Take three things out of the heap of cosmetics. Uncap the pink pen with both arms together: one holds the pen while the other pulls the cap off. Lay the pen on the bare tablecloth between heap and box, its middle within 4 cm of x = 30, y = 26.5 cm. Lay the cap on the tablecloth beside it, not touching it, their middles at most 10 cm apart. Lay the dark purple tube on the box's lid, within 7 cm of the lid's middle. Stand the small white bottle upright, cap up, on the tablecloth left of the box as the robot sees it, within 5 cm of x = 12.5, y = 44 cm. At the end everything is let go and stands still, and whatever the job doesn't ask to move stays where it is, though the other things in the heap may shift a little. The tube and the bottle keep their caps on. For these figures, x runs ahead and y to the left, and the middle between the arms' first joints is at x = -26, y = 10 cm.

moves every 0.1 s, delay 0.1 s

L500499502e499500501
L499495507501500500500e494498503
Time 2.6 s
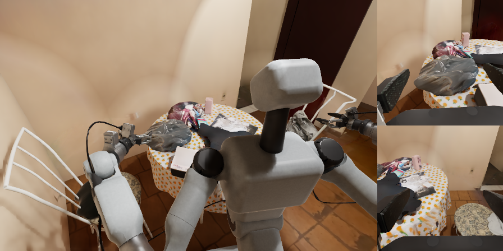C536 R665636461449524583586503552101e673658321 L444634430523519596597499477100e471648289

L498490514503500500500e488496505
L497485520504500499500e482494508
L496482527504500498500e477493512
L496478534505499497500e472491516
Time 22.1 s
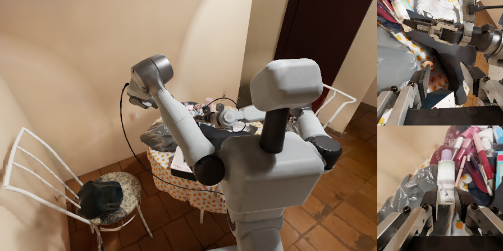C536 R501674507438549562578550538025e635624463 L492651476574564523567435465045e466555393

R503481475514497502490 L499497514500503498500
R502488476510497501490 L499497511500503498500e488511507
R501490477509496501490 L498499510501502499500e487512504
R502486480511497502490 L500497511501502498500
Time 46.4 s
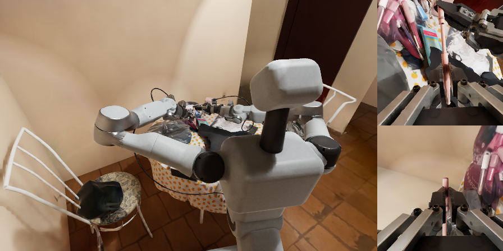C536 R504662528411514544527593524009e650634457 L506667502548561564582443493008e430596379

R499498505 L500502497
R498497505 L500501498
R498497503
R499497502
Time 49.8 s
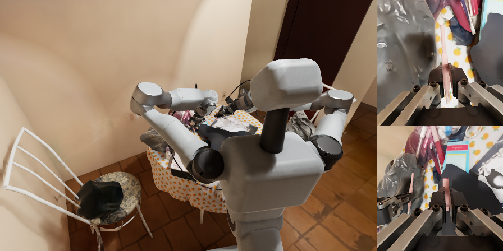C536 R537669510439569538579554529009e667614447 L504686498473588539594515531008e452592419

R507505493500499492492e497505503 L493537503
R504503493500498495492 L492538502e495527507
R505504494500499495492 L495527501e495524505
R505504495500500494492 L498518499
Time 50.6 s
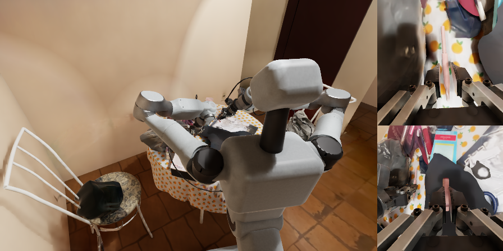C536 R542672506451579537586540531009e665614448 L503702499473588538594515531016e451603423

R501502497 L500470499504501499500e489497487
R501501499 L502468498507503497500
L500468498510505496500
Re499509501 L500470498510505496500
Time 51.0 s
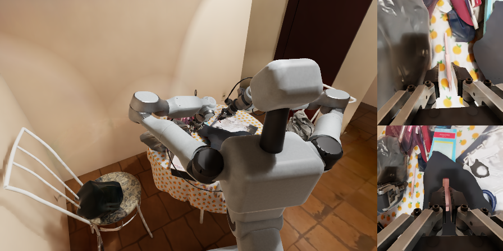C536 R542672505452580537587538532009e665615449 L503691498476586544595511529017e447601418

Re499510502 L499476496508504497500
L501485499506503499500
L500488499505502499500
L500488499505502498500
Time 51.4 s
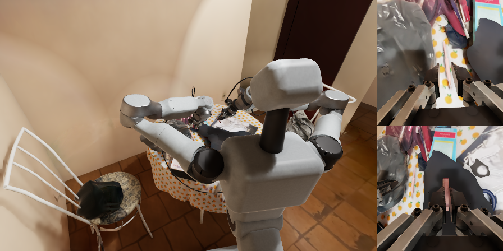C536 R542672505452580537587538532009e665617449 L503683497482582554597505525017e441600409

L498486500505502498500
Re499510501 L499489500504502499500
Re499511502 L499491500503502499500
L499492500503501499500
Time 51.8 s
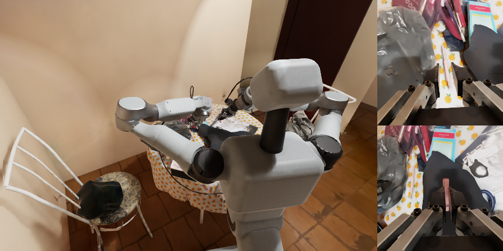C536 R542672505452580537587538532009e665618449 L503680496485580558597501523017e438601405

L498492501503501500500
L499493501503501500500
L499493501
L499493501502501499500
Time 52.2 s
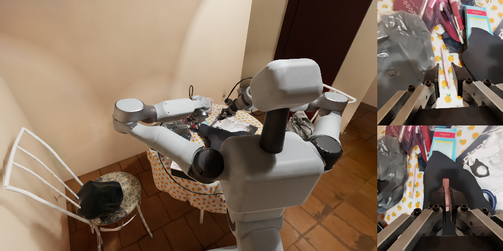C536 R542672505452580537587538532009e665619449 L503677496487578561598500521017e437601402

L499495501
Re499507501 L498497501
Re499506501 L499498501
L499498502
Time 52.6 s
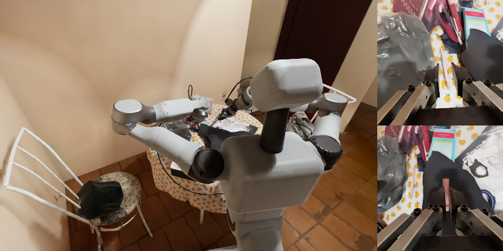C536 R542672505452580537587538532009e665620449 L503676495488578561598499521017e436601401

L499498502
L499499501
hold
hold
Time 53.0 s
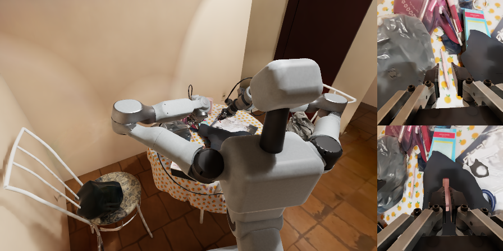C536 R542672505452580537587538532009e665621449 L503676496488578562598499521017e435602400

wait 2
L486494500502498497540
L472489501504496494540
L476490500503496496531
R486505497500500497492 L483492499502497497513
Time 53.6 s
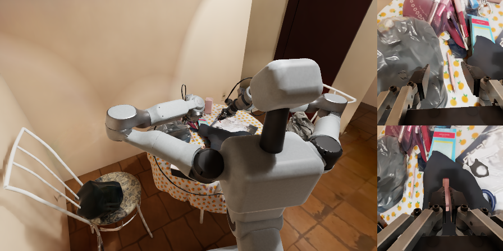C536 R542672505452580537587538532009e663621450 L496673496489576564597494524051e432604393

R472510494500500493492 L482492500502498496500
R471509492500499494492 L481493501502498496500
R474508495500499495492e467505517 L483493501502497496500
R472511496500500493492e461507517 L483492500502497496500
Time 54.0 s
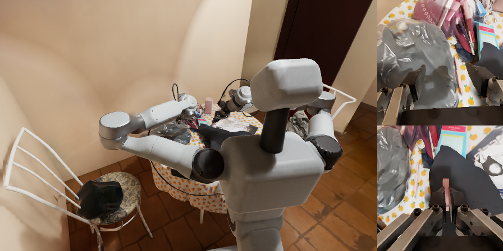C536 R533675503458583537589531532009e653620456 L490671496492575566596488526059e429607385

R472509494500499495492 L485493500502498497500
R474509496500499495492 L486494501502498497500
R474514498500500493492 L487494501502498497500
R474512495500500494492 L488494501502498498500
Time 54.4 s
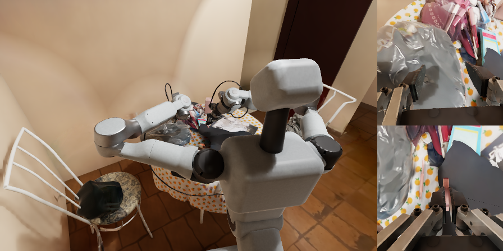C536 R522679501465586536591523534009e639621462 L484668496493574567594483528059e427609379

R480517498500500496492 L489494501501498498500
R481524500500500496492 L487494500501498497500
R484532499 L487494500502498497500
R489533500 L488496500502498497500
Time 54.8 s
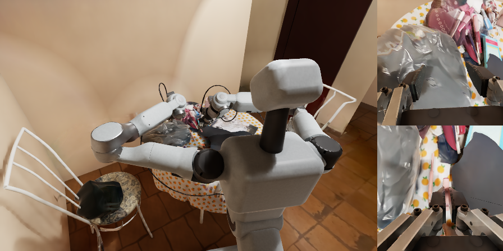C536 R512687499470588536592517535009e626622464 L479666496494572569593479530059e426611374

R495534501 L490496501
R494534500 L490496501501499498500
R497525500 L492495501
R500516500e498500500 L492496500501498499500
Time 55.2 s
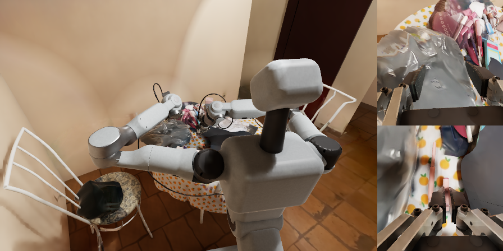C536 R509699499470588536592517535009e622628465 L475665496495572570592476531059e425613371

R501506501500501500514e500495500 L494496501
R501502501500501500509 L494497500501499498500
R500500501500500500507 L494498500
L494498500
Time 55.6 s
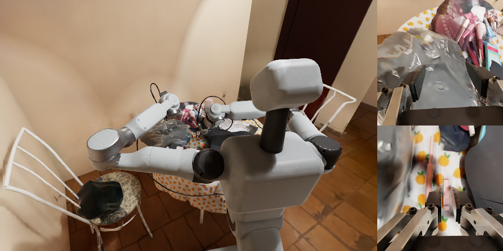C536 R509702499471588536593517534016e621627465 L473664496496571570591474532059e425614369

R502488500 L497498501
R503476499 L499498501
R504465498
R506463496
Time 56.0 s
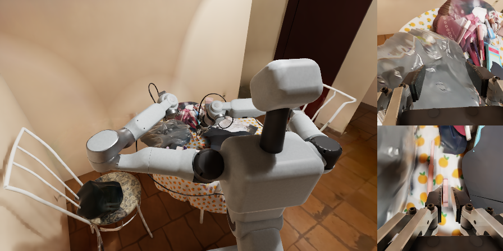C536 R510696499471589536593516534016e622625465 L472663496496571571591473532059e424614368

R505471498
R506471498502500503540
R508471497503500505540
R508471497503500505532
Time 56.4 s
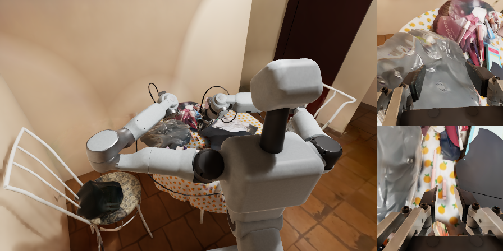C536 R513684498469588537592518534037e626620464 L472663496496571571591473532059e424614368

R504483497502500503514
R503486497502500503505
R504486497502500503500
R504484499503500503500
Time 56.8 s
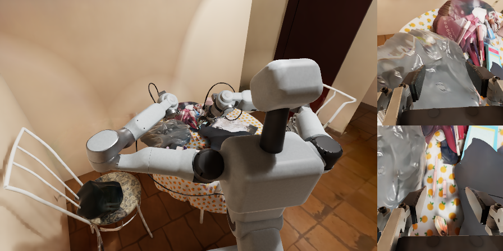C536 R515677496465585540591522534059e631618463 L471663496495571571591473533059e424614368

R502487499502500503500
R502490499
R502491500501500502500
R501492499
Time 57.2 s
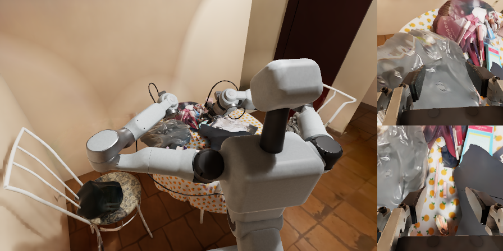C536 R516673496463583542591524535059e635617462 L472663496495571571591473532059e424614368

R501493499502500502500
R501493500
R502494500
R501494500501500501500
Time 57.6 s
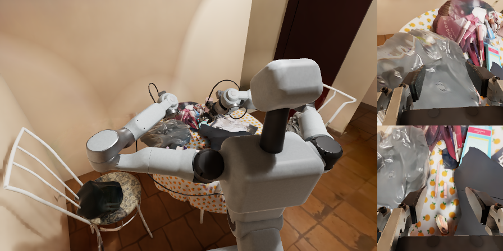C536 R517670496461581543590525535059e636616462 L472663496496571571591473532059e424614368

R501496500
hold
hold
hold
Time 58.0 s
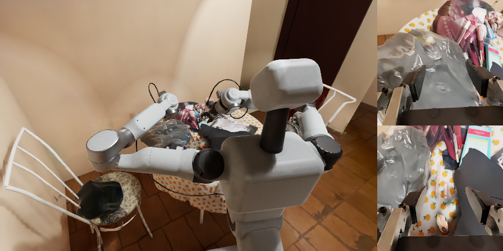C536 R517669495461581543590525535059e637616462 L472663496496571571591473533059e424614368

hold
hold
hold
hold
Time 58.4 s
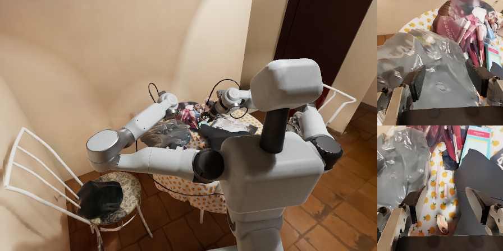C536 R517669496461581544590525535059e637616462 L472663496496571571591473533059e424614368

hold
hold
hold
hold
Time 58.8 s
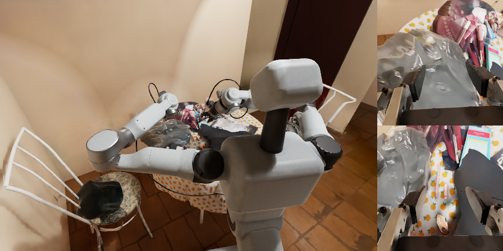C536 R517669496461581544590525535059e637616462 L472663496496571571591473533059e424614368

hold
hold
hold
hold
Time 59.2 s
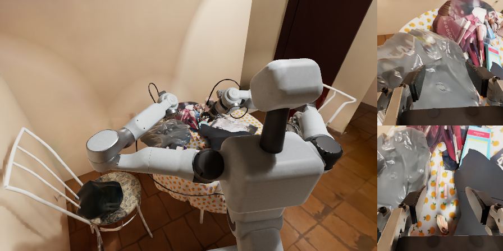C536 R517669496461581544590525535059e637616462 L472663496496571571591473533059e424614368

done
